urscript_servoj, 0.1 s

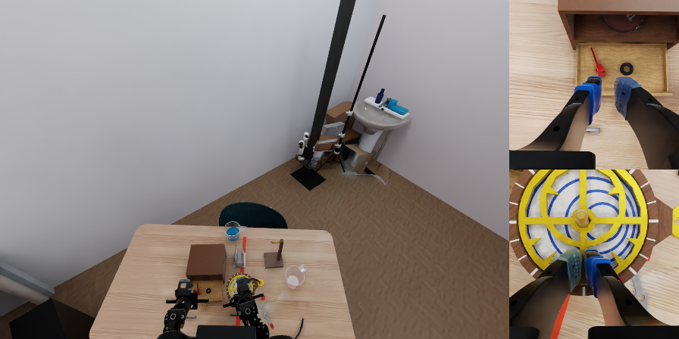R joints 1 12 -35 109 -1 -21 -63, 241 -17 126, 48 13 -87, 28 -96 1, 6. L joints 22 -23 -3 119 -23 11 49, 241 199 148, 64 2 -77, 4 -100 0, 13. Camera -54 -70 1204, 71 1 -71, 2 -100 1
servoj([0.0188, 0.2086, -0.6141, 1.9092, -0.0211, -0.3648, -1.1071]) # right
rq_move(240) # right
servoj([0.3814, -0.3964, -0.0547, 2.0855, -0.4050, 0.1844, 0.8565]) # left
rq_move(219) # left

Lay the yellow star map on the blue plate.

servoj([0.0134, 0.2099, -0.6118, 1.9037, -0.0157, -0.3649, -1.0909]) # right
rq_move(255) # right
rq_move(221) # left
